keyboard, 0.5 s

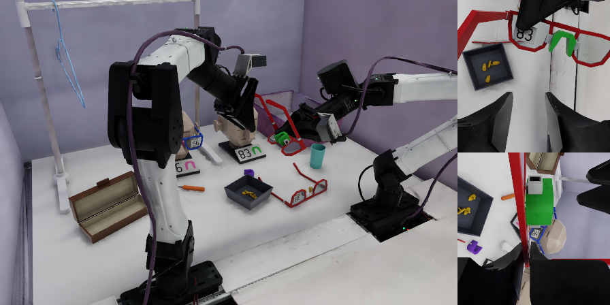R 139 382 778, -85 46 -25, -48 -87 4, 4. L 49 336 741, 74 63 22, 47 -26 -84, 37. Camera 610, 0 49 87, 100 -1 0

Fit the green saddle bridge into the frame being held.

R> d9 f18 w44 k2 e16 l11 x4 L> a56 f20 w16 k8 q20 j1 x37
